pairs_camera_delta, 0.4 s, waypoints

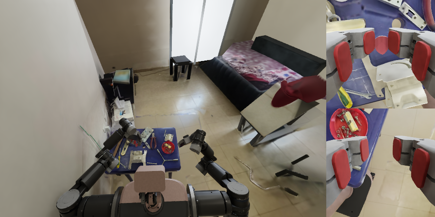R 173 309 1157, -11 40 91, 92 -29 24, 48. L -245 332 1249, 7 58 81, 96 20 -22, 22. Camera 1225, -3 -67 -74

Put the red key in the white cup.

R: rotation rx=+0.1 ry=+0.1 rz=-0.2 grip=-1 | L: position x=-21 y=-50 z=+32 rotation rx=+8.1 ry=+0.4 rz=-3.0 grip=-1
